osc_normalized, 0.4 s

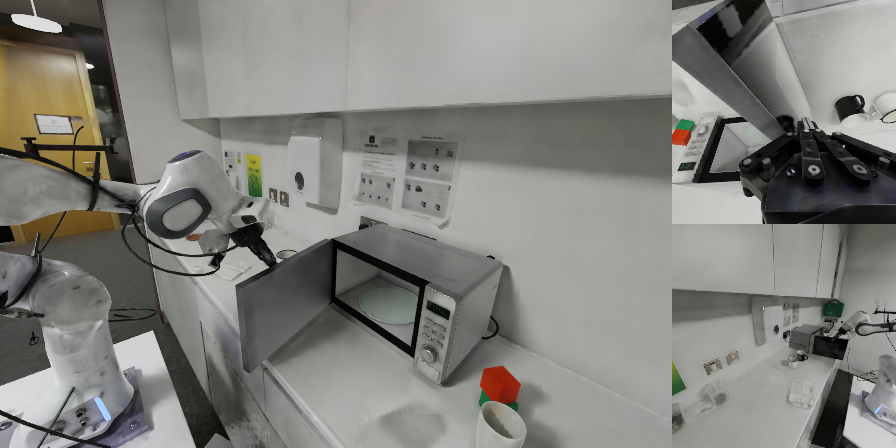R 413 -202 234, 52 -4 -85, 13 99 3, 0. Camera 97 -789 571, 64 71 -31, 75 -66 3

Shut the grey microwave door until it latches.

[0.050, -0.357, -0.007, 0.000, 0.000, -0.006, 1.00]
